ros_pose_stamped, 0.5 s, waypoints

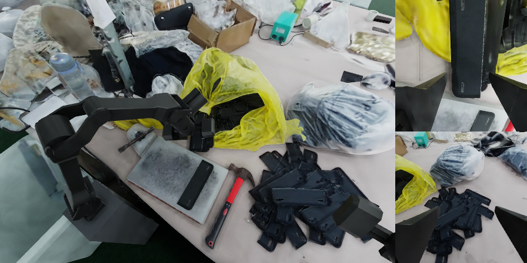R 350 -306 290, 78 1 -63, 2 -100 0, 86. L 399 172 44, 29 -17 -94, 48 -82 30, 66. Camera 106 -46 681, 43 30 -85, 57 -82 0
right_pose: {position: {x: 0.3502, y: -0.3063, z: 0.2899}, orientation: {x: -0.903, y: -0.007, z: -0.429, w: 0.005}}
right_gripper: {position: 0.0860}
left_pose: {position: {x: 0.3991, y: 0.1721, z: 0.0442}, orientation: {x: 0.947, y: 0.271, z: 0.119, w: 0.122}}
left_gripper: {position: 0.0660}

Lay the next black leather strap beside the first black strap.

right_pose: {position: {x: 0.3502, y: -0.3063, z: 0.2898}, orientation: {x: -0.903, y: -0.007, z: -0.429, w: 0.005}}
left_pose: {position: {x: 0.4007, y: 0.1702, z: 0.0311}, orientation: {x: 0.954, y: 0.259, z: 0.065, w: 0.138}}
left_gripper: {position: 0.0658}
